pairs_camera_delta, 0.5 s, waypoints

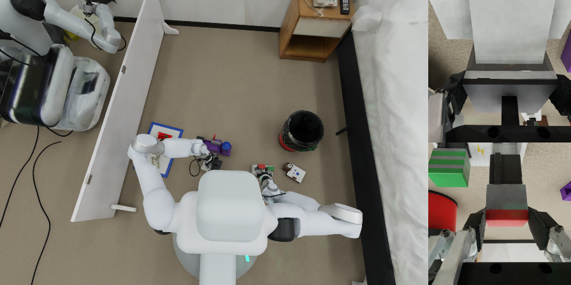R 321 167 1358, 3 -41 91, -100 -6 0, 46. L 10 161 1425, 39 46 80, 39 -87 30, 76. Camera 1491, 0 -32 -95

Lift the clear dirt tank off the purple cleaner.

R: grip=-45 | L: position x=+9 y=+9 z=+31 rotation rx=+0.3 ry=-0.4 rz=-0.1 grip=-41
